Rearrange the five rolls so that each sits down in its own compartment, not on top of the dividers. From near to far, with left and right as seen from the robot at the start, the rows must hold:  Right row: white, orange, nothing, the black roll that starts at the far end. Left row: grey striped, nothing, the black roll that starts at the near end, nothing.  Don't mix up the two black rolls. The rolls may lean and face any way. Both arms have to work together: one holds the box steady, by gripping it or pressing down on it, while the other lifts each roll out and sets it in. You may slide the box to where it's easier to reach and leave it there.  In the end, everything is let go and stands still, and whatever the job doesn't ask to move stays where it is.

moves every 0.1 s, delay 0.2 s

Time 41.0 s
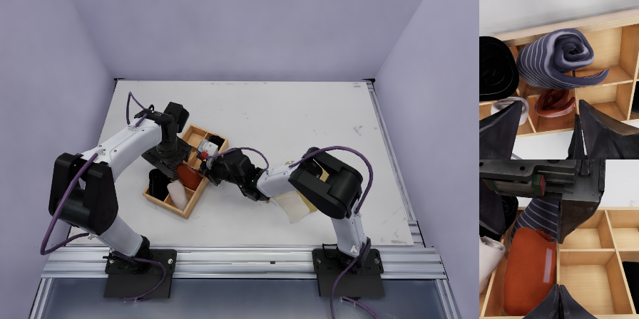C562 R465702344414531540542500591003 L449694345479597515557499582069

L481489486496526501500
L479495485496529501500
L486501486495523500500
L489502489496523499500
L492502494498522498500
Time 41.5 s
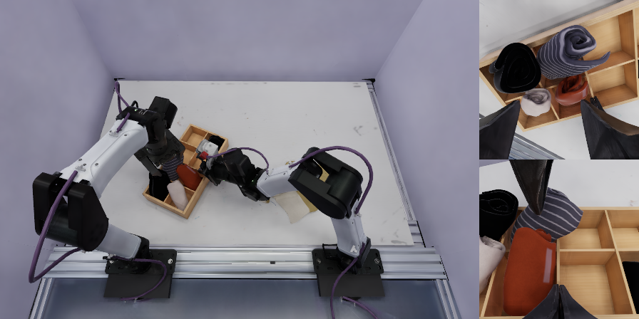C562 R465702344414531540542500591003 L442688340480596518574502567069

L491502494498521497500
L494501496499516497500
L496500499500515497500
L497501499500514497500
L496502498499514497500
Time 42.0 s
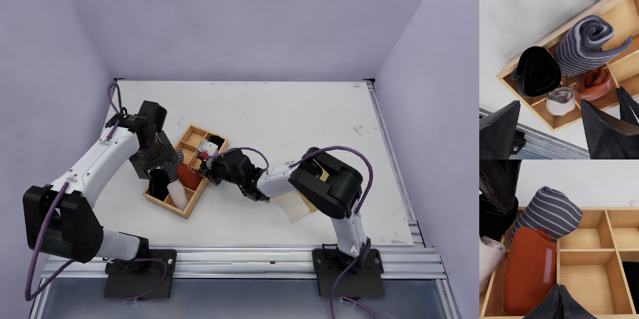C562 R465702344414531540542500591003 L439688337484597520585503552069

L495501498499514497500
L496501498500514497500
L498501500500511497500
L500501501500508496500
L502500503500505496500
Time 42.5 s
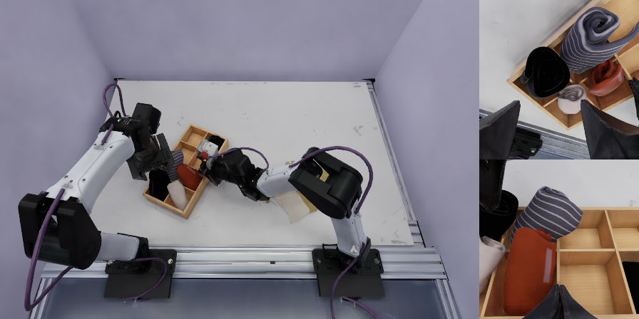C562 R465702344414531540542500591003 L436688335486597521591504540069

L502501503500503496500
L503501503500503497500
L503501503500502497500
L502501503500502497500
L502501503
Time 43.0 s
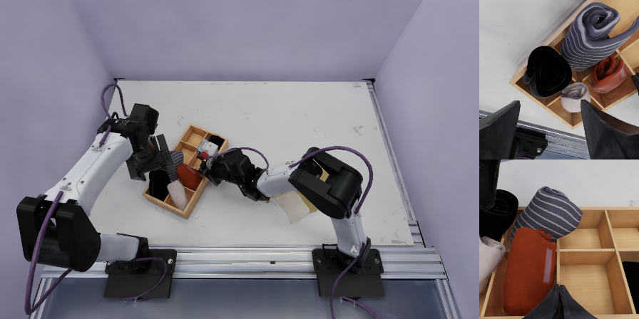C562 R465702344414531540542500591003 L436688335489597522593503537069

L501501502
hold
hold
hold
hold
